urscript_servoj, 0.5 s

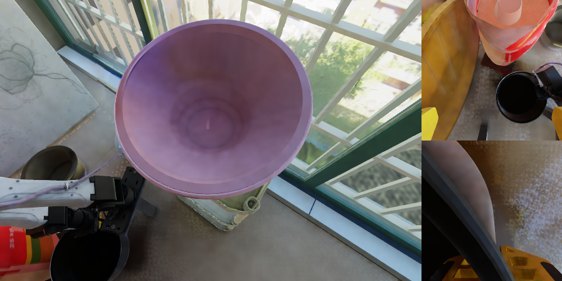R joints 31 127 23 13 2 10, 168 -149 139, -1 -2 -100, 10 -99 2, 5. L joints -15 76 97 -83 -7 -13, 249 72 633, 48 -14 -87, -26 -97 1, 94. Camera -270 -53 958, -3 -46 -89, -100 6 0
servoj([0.5360, 2.2204, 0.4012, 0.2289, 0.0298, 0.1827]) # right
rq_move(242) # right
servoj([-0.2699, 1.3284, 1.7011, -1.4433, -0.1135, -0.2346]) # left
rq_move(0) # left

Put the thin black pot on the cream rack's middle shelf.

servoj([0.6111, 1.9902, 0.4238, -0.0205, 0.0073, 0.2395]) # right
rq_move(255) # right
